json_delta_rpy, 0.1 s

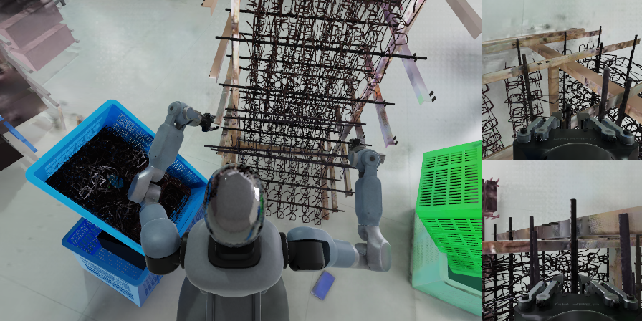R 590 -581 697, 79 -19 -58, -58 8 -81, 22. L 690 93 696, 44 -48 -76, 82 -13 56, 22. Camera -199 -2 1676, 57 -2 -82, 0 -100 2

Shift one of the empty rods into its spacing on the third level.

{"right": {"position": {"x": 0.2, "y": 0.5, "z": 0.4}, "grip": 0.27}, "left": {"position": {"x": -0.2, "y": -0.4, "z": 0.3}, "grip": 0.23}}
